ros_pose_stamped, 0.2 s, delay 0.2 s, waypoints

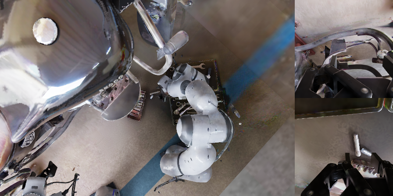R 417 -364 46, 21 28 -94, -88 47 -7, 46. L 348 323 367, 47 1 -88, -2 100 0, 88. Camera 314 -201 1399, 8 -6 -100, -50 -87 1
right_pose: {position: {x: 0.4170, y: -0.3643, z: 0.0464}, orientation: {x: -0.513, y: 0.840, z: 0.062, w: 0.166}}
right_gripper: {position: 0.0461}
left_pose: {position: {x: 0.3483, y: 0.3232, z: 0.3673}, orientation: {x: -0.011, y: 0.970, z: 0.000, w: 0.242}}
left_gripper: {position: 0.0885}

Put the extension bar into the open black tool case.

right_pose: {position: {x: 0.4207, y: -0.3618, z: 0.0124}, orientation: {x: -0.506, y: 0.844, z: 0.061, w: 0.167}}
right_gripper: {position: 0.0462}
left_gripper: {position: 0.0886}
